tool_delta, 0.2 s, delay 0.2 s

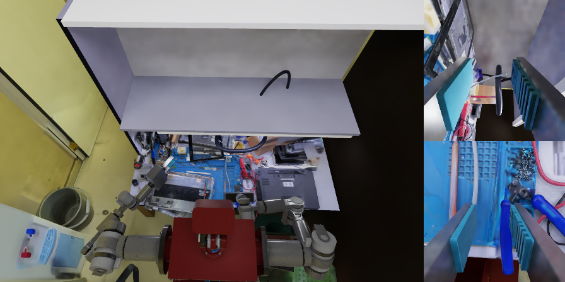R 115 1273 412, -4 92 39, 100 4 2, 30. L -234 1168 573, 54 5 84, -1 -100 7, 33. Camera 1328, -1 86 51, 100 1 0

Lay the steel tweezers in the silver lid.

R490520504496499496501 L500500500500500500501
